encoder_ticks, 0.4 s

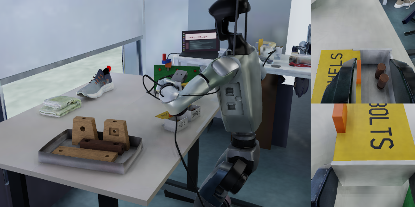R joints 5 -54 -17 14 13 -18 55, 273 -293 56, 72 45 -54, 69 -56 45, 56. L joints -49 49 -47 -20 -41 26 -45, 202 -40 95, -16 -88 -46, -99 17 3, 25. Camera -339 1240 549, 45 -83 -33, -88 -47 0
2103,1436,1855,2212,2198,1844,2668,56,1487,2605,1512,1819,1582,2345,1536,25

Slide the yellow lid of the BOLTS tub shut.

2022,1490,1949,2071,1959,1965,2421,16,1486,2609,1514,1826,1593,2345,1549,24
